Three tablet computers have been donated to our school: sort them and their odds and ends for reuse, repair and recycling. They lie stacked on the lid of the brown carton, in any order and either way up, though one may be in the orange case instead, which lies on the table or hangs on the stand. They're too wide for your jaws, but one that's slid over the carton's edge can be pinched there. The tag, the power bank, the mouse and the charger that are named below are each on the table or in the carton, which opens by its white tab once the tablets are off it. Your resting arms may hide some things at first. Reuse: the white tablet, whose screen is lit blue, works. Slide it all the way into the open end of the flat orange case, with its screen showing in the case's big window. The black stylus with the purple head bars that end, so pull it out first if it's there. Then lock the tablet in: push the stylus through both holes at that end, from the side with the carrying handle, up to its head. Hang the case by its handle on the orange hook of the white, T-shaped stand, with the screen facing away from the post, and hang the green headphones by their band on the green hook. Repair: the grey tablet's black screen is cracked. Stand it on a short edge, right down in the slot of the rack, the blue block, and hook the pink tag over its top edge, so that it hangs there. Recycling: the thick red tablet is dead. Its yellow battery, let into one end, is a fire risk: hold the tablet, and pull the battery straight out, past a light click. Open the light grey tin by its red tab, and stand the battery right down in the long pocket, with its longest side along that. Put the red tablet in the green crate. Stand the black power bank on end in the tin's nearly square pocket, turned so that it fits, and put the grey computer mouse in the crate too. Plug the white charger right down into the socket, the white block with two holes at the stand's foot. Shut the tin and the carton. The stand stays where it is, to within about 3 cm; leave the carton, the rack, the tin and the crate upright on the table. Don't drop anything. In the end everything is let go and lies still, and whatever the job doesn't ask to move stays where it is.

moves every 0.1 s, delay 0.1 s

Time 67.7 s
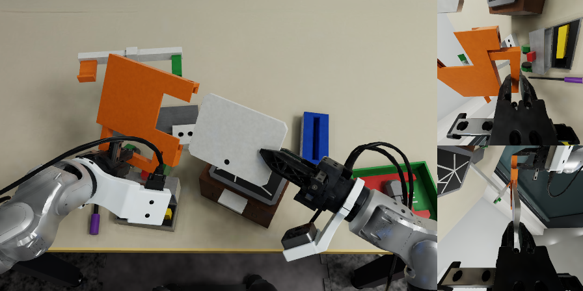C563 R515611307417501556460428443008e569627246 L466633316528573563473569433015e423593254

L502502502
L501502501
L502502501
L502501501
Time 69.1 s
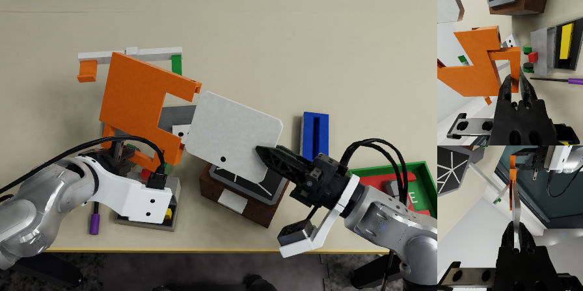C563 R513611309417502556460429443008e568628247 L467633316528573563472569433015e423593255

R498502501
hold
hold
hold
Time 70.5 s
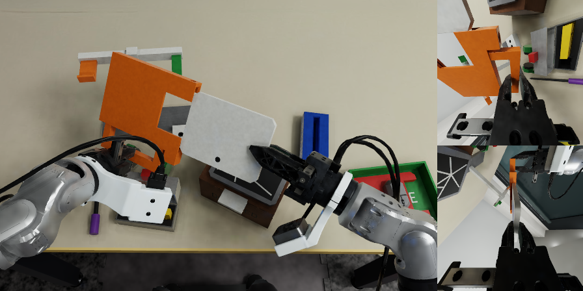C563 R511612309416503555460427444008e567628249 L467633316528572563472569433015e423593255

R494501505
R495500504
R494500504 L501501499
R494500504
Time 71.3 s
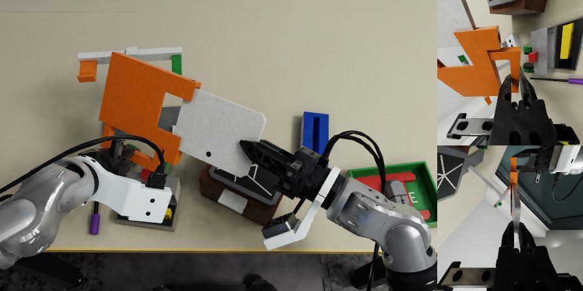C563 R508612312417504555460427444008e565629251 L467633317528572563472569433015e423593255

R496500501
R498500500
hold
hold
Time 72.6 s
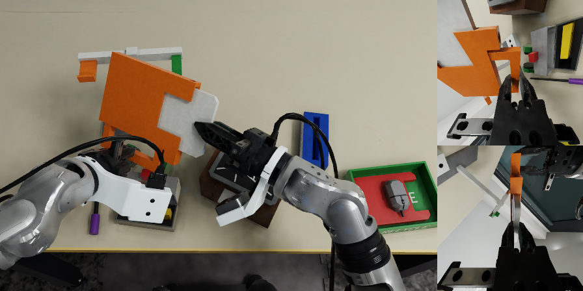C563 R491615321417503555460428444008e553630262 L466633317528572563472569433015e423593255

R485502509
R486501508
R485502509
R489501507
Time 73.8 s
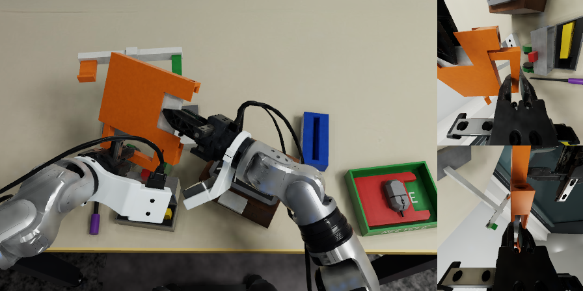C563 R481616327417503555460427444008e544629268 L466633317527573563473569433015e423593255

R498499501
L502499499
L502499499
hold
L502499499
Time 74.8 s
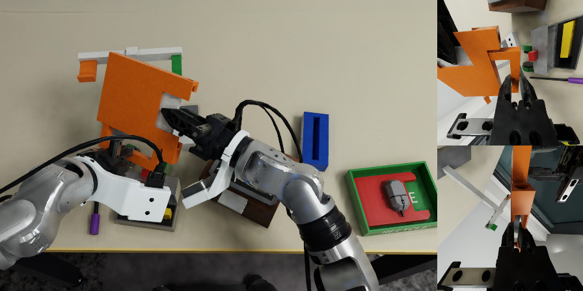C563 R481616328418503557459428444022e544629268 L467633316528573563472569433015e423593255

R498499497500498500522
R498499497500498501505 L498499502
R501495503498496498500 L494499504501497500490
R504490509496493496500 L495499503
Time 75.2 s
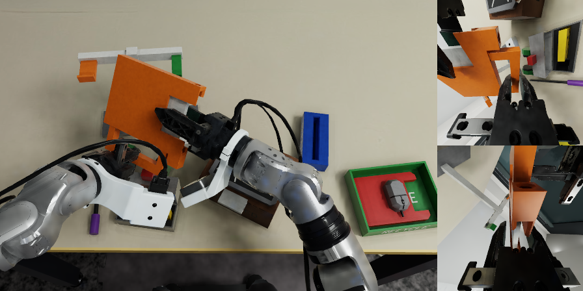C563 R480615327416503555460429442035e544626270 L468633316529573562471569433015e423593255

R507488513494492494500 L496499502
R509490515492492494500 L497500502
R509490514492492494500 L498500501
R510490515492492495500
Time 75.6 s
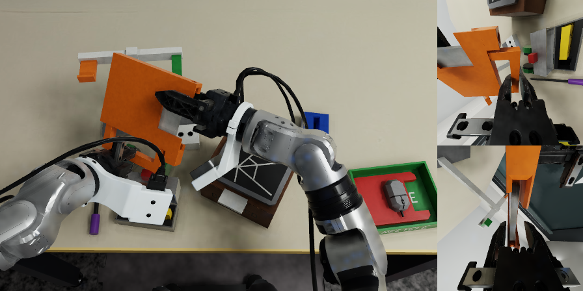C563 R481609332412512545460430441035e544617276 L467633316528572563472569433015e423593255

R508498509493495497500
R506504505495499498500
R504505502498501499464
R504502502499501500464
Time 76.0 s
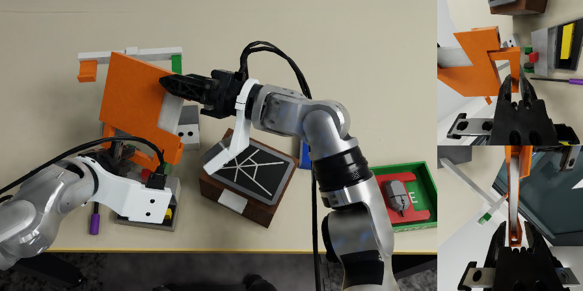C563 R482608334411518541460428443020e543609279 L467633317528572563472569434015e423593255

R503501501499500500478
R501499500499499501483
R501499500500499501483
R501498500500500501483
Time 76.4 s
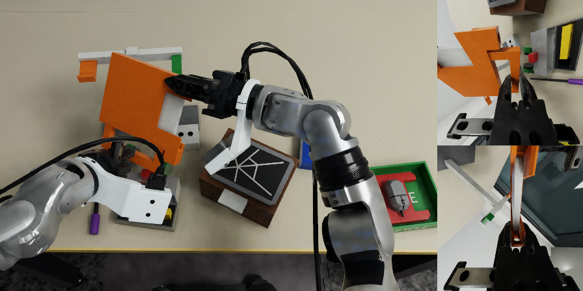C563 R483609334410518541460428444017e543609279 L467633316529572563472569433015e423593255

R501498500
R501498499
R500498499
hold
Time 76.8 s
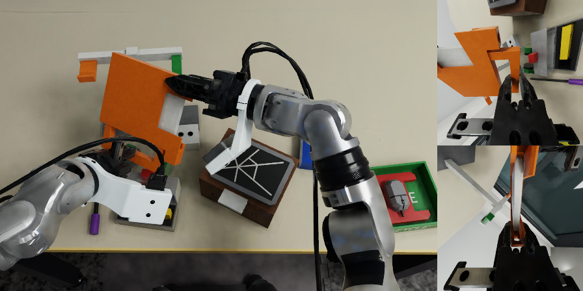C563 R483609334411518541460428443017e544609279 L467633316529572563472569434015e423593255

hold
hold
L500501500500500500516
L500501500500500500516
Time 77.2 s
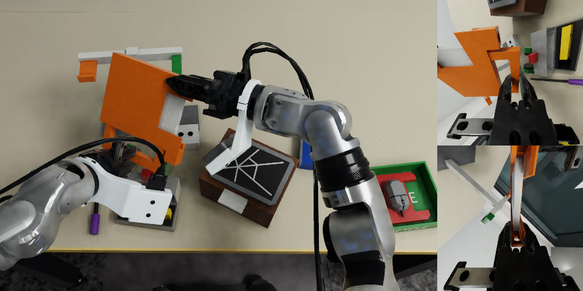C563 R483609334410518541460428444017e544609279 L467633317529571564472570434022e423593255

L500501500500500501513
R500497502 L500502499
R500497502 L500502499
R500498502 L501501498
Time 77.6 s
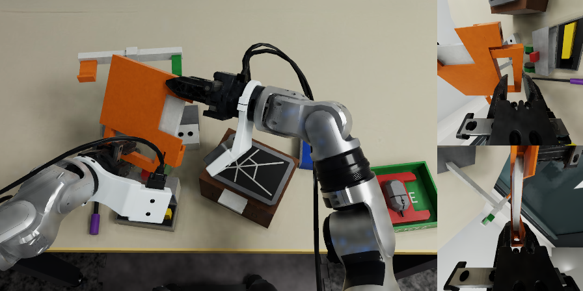C563 R483609334410518540461427444017e544610279 L467633317528572564472570434029e423593255

hold
L497492493
L493484487
L491478481
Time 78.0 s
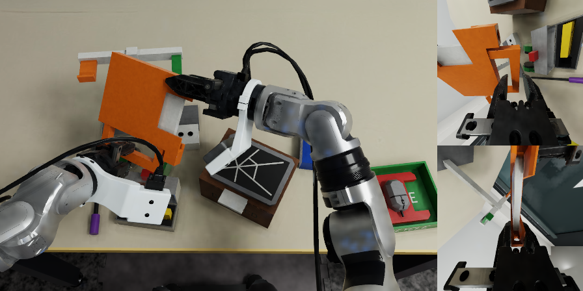C563 R483608334410517541461427444017e544609279 L464631315526572564472569434029e423592253

L494476479499501498500
R514495497501500501490 L504498483496493495500
R529489494 L514521488492485491500
R549480488502500504490 L517538488488475486500
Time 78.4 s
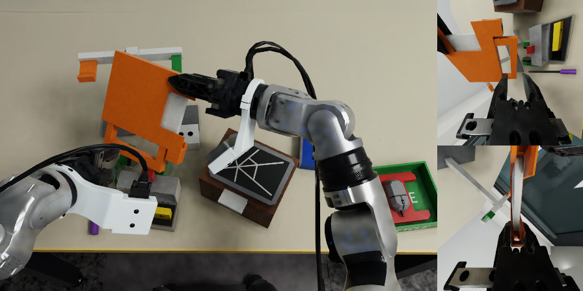C563 R488608335411518543459429444017e547609277 L466628310527572564479569431029e422592250

R557474484502499507490 L509542487487467482500
R564476482499501510490 L494530485489463478500
R566480482496503512490 L484515484492464476500
R558499485486510517490 L476499485496465474500
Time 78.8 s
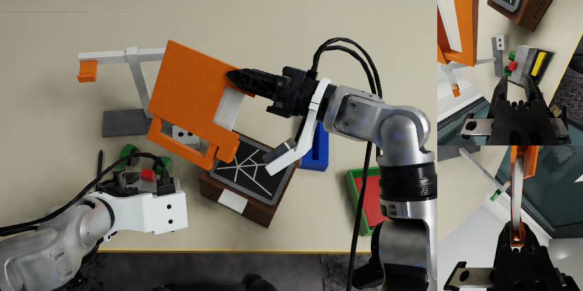C563 R511601331412511546462425446017e559610271 L466641305519576563526557422029e423599254

R549514490479517521490 L479493485498467472500
R534526493473520523490 L480493486499468471500
R528525497473523522490 L484494487501468470500
R521527499473523522490 L484503489504468470500
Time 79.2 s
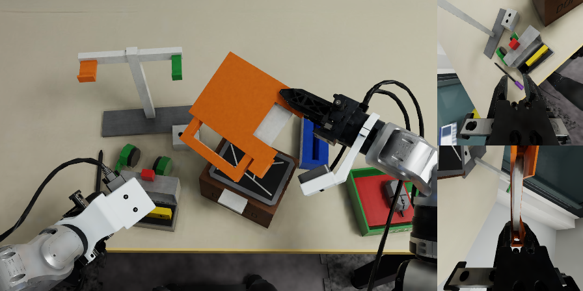C563 R525612329424510564471406481017e565619261 L457642298514573567570540442029e419599242

R520532500472523521490 L485510489506467470500
R506533514476523517490 L483523491511466471500
R492533527479522513490 L481533492513465473500
R478526533487516505490 L481538491512469479500e497557476
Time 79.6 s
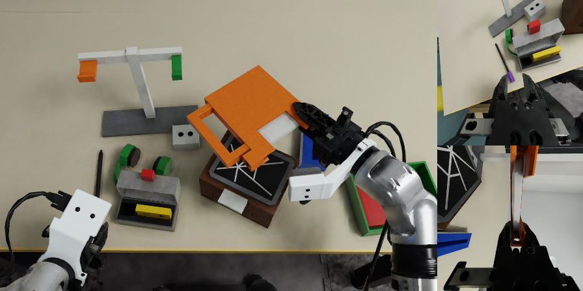C563 R528623334441517579493402516017e561628256 L450651293507563577597515480029e418598232

R475522531493510496490 L480537490509474485500e502556471
R480515522498505494490 L484523495507483493500
R486512515499503495490 L488511500506489497500
R492509506499501497490 L495507497502495499500
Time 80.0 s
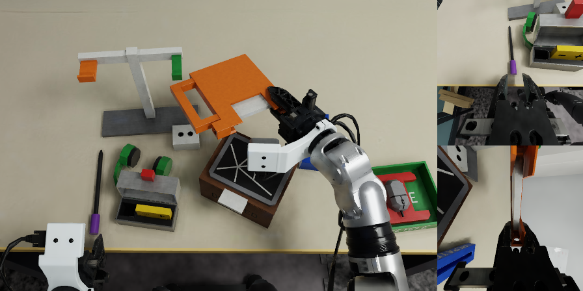C563 R521628343450523583493403523017e554630262 L445661292494555583600502506029e419612225

R495505501 L499506494
R497503498 L501504494
R496501498 L502504494
R496501498501498498490 L502504494
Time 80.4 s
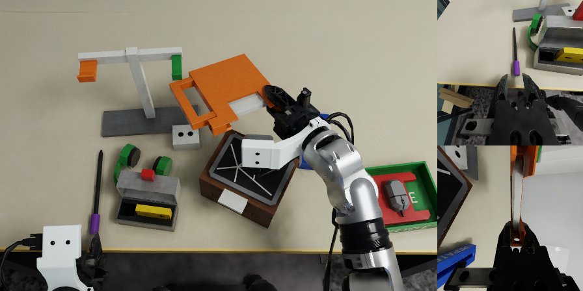C563 R520629344451524584493403524017e553630263 L444662292492554584600502508029e419614225

R497501498501498498490 L502504494
R497501498 L502502496
R498500498 L502500498
L502500499
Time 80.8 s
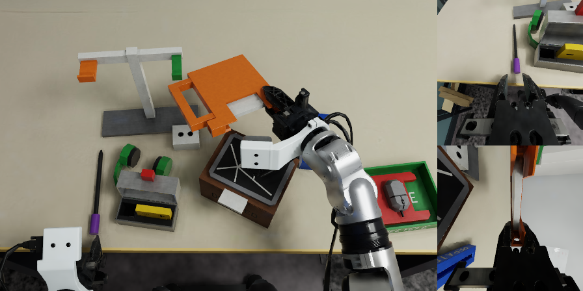C563 R520629344450524583492403523017e553630263 L444663290493555583600501508029e419614224

hold
hold
hold
L501503504500501499500
L502505509499501498500
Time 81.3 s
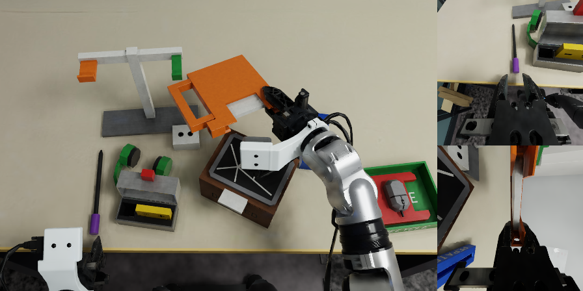C563 R520629344450524583491403522017e553630263 L445663290493555583600501507029e419615225

L501508512499500499494
L499510511498499499494
L499510508
L498507505
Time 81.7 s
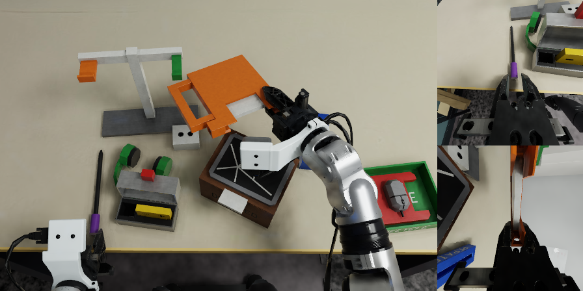C563 R520629344450524583491403523017e553630263 L445665295494555583600500507024e420617226

L499506505
L499506506
L499506508
L498507507
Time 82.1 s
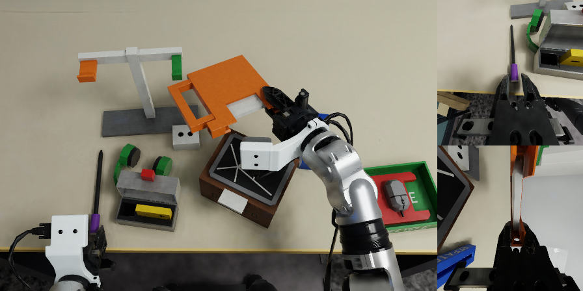C563 R520629344450524583491403523017e553630263 L445666297494555583600500507024e421619227

L499505505
L499504503
L499502502
L499501502500499499476
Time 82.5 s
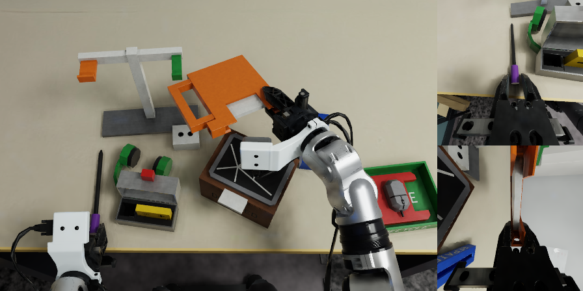C563 R520629344450524583491403523017e553630263 L445667297494556583600500507024e421620228

L500501502500499499476
L500500502500500499486
L500500501500500500486
L499500500500500500486
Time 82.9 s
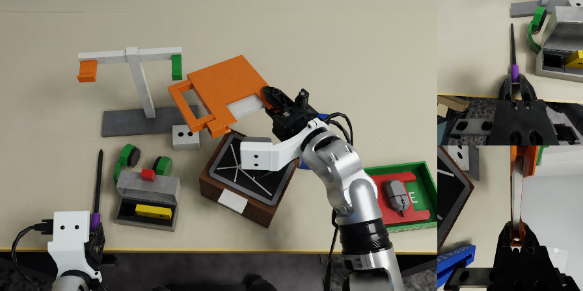C563 R520629344450524583491403523017e553630263 L445667298495556583600499507014e421620228

hold
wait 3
L499485500
L499470500
L502458501
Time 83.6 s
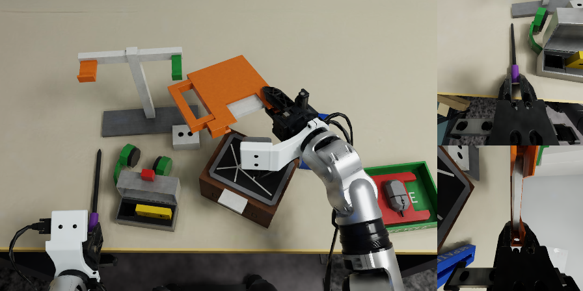C563 R520629344450524583491403523017e553630263 L443664297493556582600501508014e420617228

L505455502
L504468502507506501490
L503480503514512503490
L500486507525520507490
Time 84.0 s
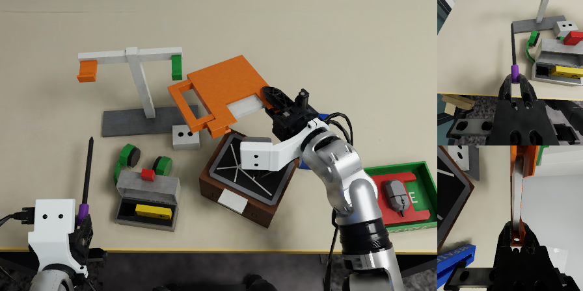C563 R520629344450524583491403523017e553630263 L444654297498553585600501502014e418609228

L497482511532524511490
L497482509535528513490
L499484506535529513490
L500486503533529516490
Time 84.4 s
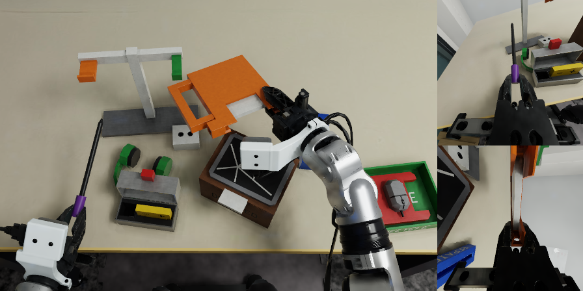C563 R520629344450524583491403523017e553630263 L442649301520519596596517477014e419614225

L501487502532528518490
L505484501528525524490
L507481501526521529490
L513476500521516535490
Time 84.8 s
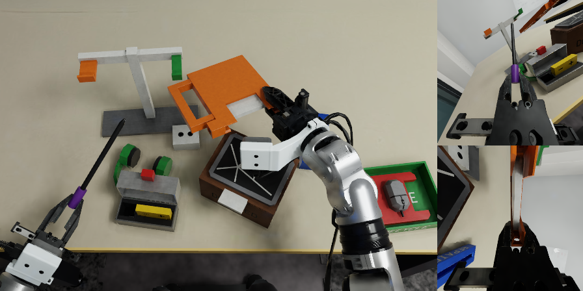C563 R520629344450524583491403523017e553630263 L444643303548495588576552461014e421620227

L518473501518511538490
L522469503516506541490
L525466505516503541490e490459495
L527465507516501539490e494459498
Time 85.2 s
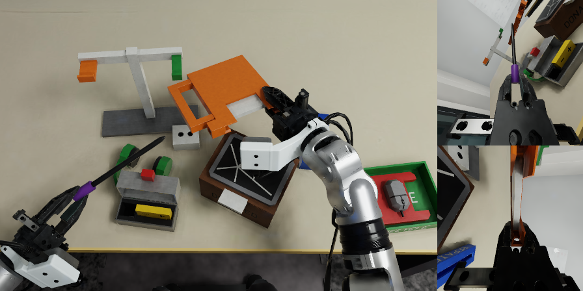C563 R520629344450524583491403523017e553630263 L450635303557508582538586465014e419611229

L527463510517501537490
L523471511513501524490
L519483510508500510490
L510494506503499501490
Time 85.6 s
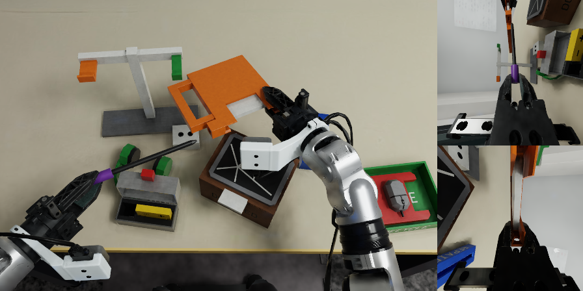C563 R520629344450524583491403523017e553630263 L458625306555514582507597478014e417601229

L504502501
L500503500
hold
hold
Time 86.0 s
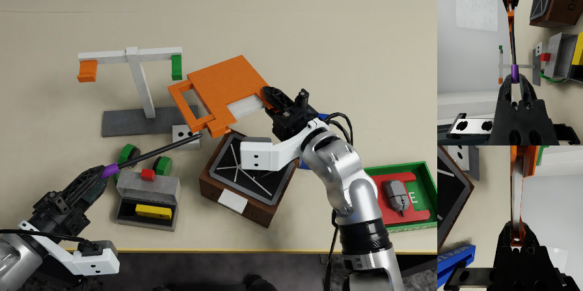C563 R520629344450524583491403523017e553630263 L459626306554515582507597477014e417603230

hold
hold
L502499502
L504500503
L506501503500500499490
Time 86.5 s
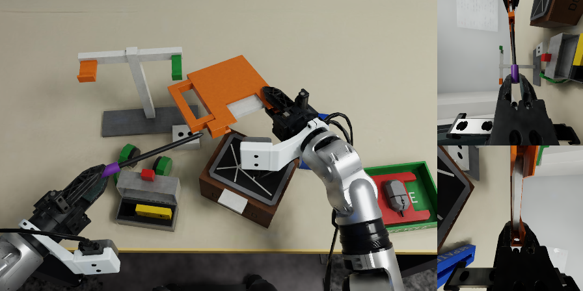C563 R520629344450524583491403523017e553630263 L460625308554514583508597478014e417604230

L507503502
L505503501
L503502500
L502501499
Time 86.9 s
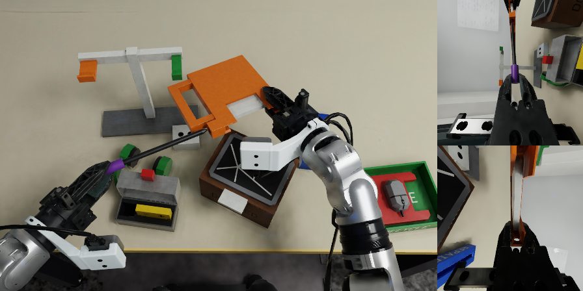C563 R520629344450524583491403523017e553630263 L461626308554514583508597478014e417606231

hold
hold
hold
hold
hold
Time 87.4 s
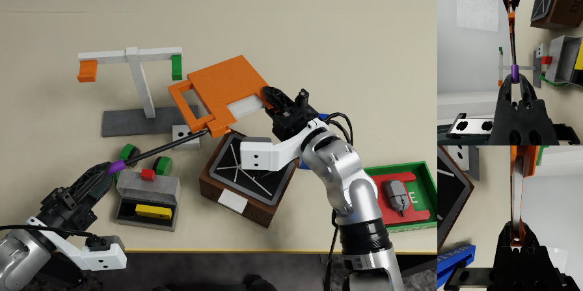C563 R520629344450524583491403523017e553630263 L461626308554514583508597478014e417606231

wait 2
L501500500
L503500501
L504500501
L505500501
L506501502
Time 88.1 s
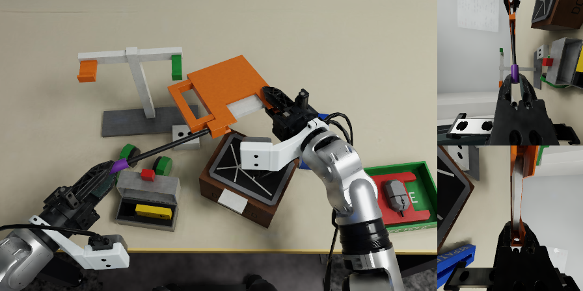C563 R520629344450524583491403523017e553630263 L463626308555514583508597478014e417607232

L507501503
L507502503
L507501502
L507501502
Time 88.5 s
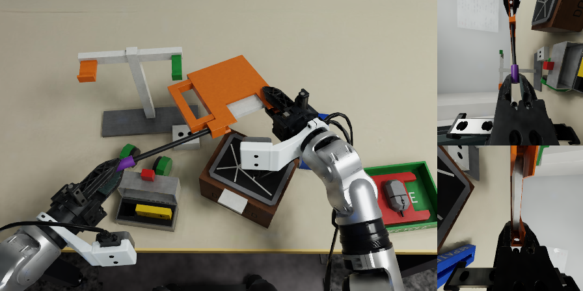C563 R520629344450524583491403523017e553630263 L465626310555514583509597478015e418609233

L507501502
L505501502
L502501501
hold
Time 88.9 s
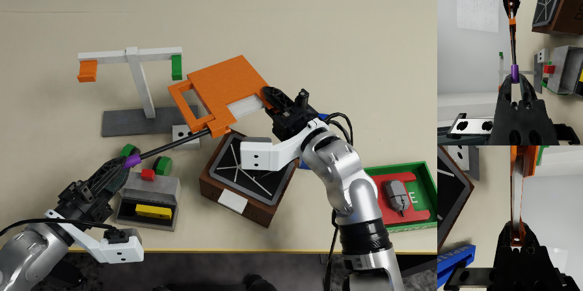C563 R520629344450524583491403523017e553630263 L467626310555514583509597478015e418611234

hold
hold
L510500504
L520500509
L527501511
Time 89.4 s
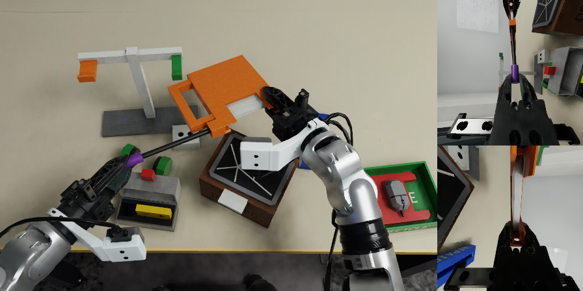C563 R520629344450524583491403522017e553630263 L471626312555514582509597477015e420615238

L528502511
L528502511500500500490
L528503512
L528502512
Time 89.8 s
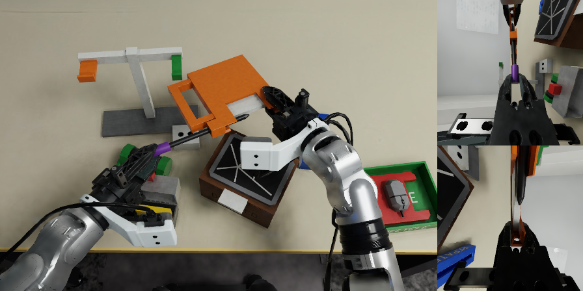C563 R520629344450524583491403522017e553630263 L480626316555514582509597477014e424621245

L526502511
L517502508
L514501506
L513501506
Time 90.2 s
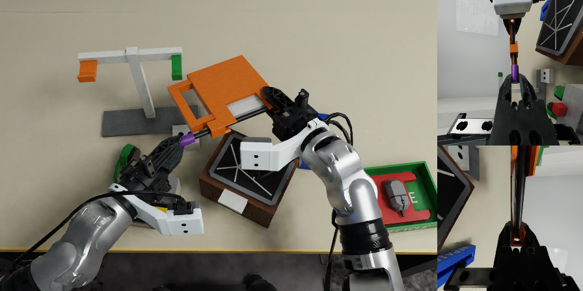C563 R520629344450524583491403523017e553630263 L487626320555514582509597477014e429625252

L513500507
L508500504
L506500504
L506500504
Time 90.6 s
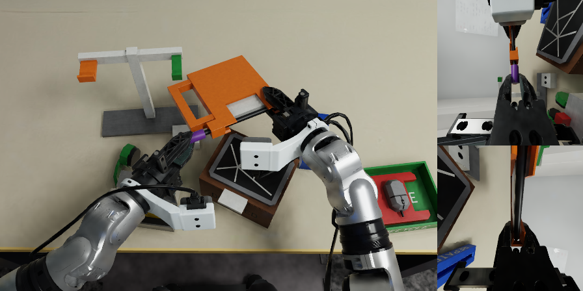C563 R520629344450524583491403523017e553630263 L491626321555514582509597477015e432626255

L508500504
L508500504
L508500504
L507499503
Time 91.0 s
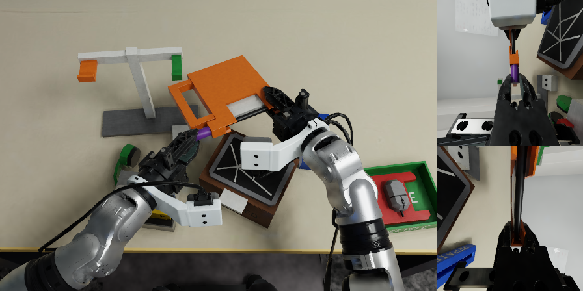C563 R520629344451524584491403523017e553630263 L493627323555514582509597477015e433627257

R497500499 L505499502
R496499499 L503499500
R495499499 L503498500
R495498499 L503498500
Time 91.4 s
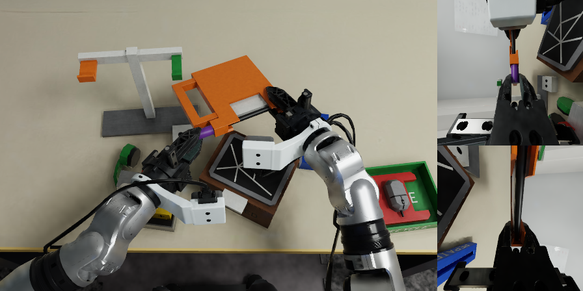C563 R521630344452525584491403524017e553630263 L494627323555515582509597477015e434627258

R495498499 L503498500
R495498498 L502498500
R495498499 L502498500
R495498499 L502498500
R495498499 L500498499500500500518
R495498499 L497498499500500500518
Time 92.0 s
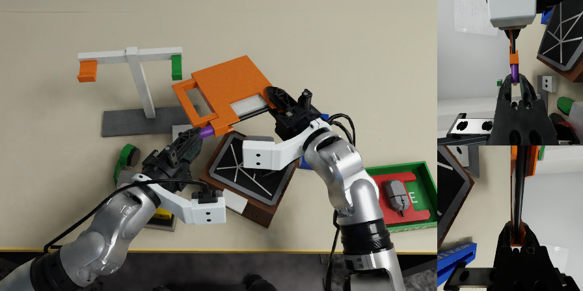C563 R521630344452525584491403523017e553630263 L494627323555515582508597477017e434627258

R496498499 L498497499500500500515
R504499502 L498496499
R505500502 L494495491
R504500501 L488494483
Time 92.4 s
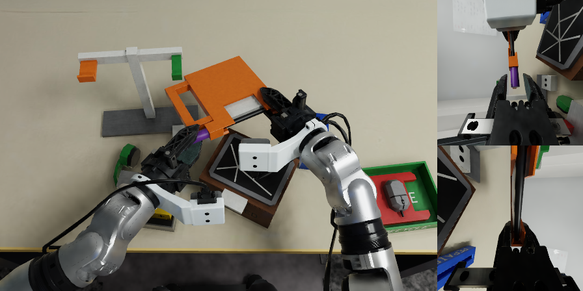C563 R519629343449524583491403522017e553630263 L493627322554516582507597476032e432627256

R503500501 L485493477
R502500500 L486490476
R493502492493496507490 L490487486499500490500
R484504483486492513490 L494485495497500482500
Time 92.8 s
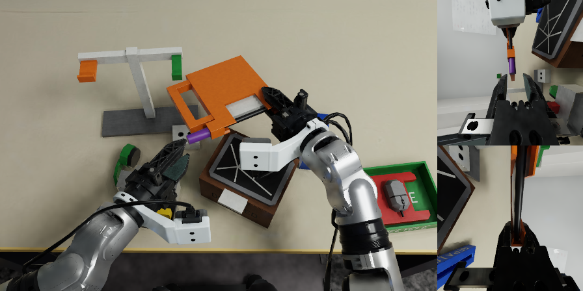C563 R518630342448526581493404527017e552631262 L487626315555515583512596475032e429627250

R473505471476487522490 L495482502493500470500
R467506464470483528490 L493481505490499464500
R472502465468484533490 L491480506488498460500
R479498469467486535490 L491479506489498459500
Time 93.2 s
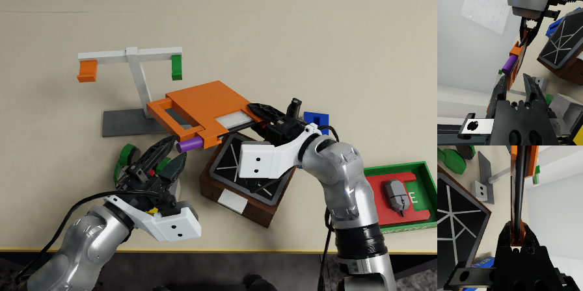C563 R512632334431533565513418555017e551632262 L486620316557501582546583467032e431631246

R484491472468487536490 L489484507487498460500
R489486476468488538490 L488487507485498460500
R493486481473490534490 L487492508483499461500
R497491485475493527490 L489487506486499460500
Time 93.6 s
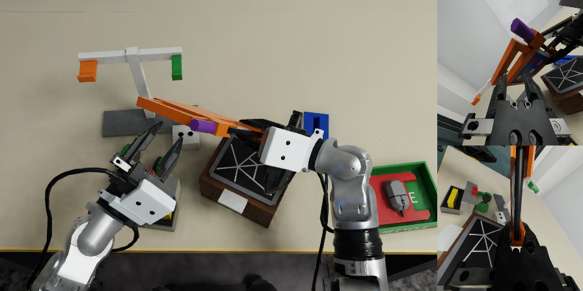C563 R508628326413520546532453582017e549633261 L483615318551487585579546459032e437638244

R499498489482495518490 L490483505487499460500
R498498491488495513490 L491485504487499460500
R497500493494496507490 L492488503488500466500e527513500
R497503495496497503490 L495489501491500471500
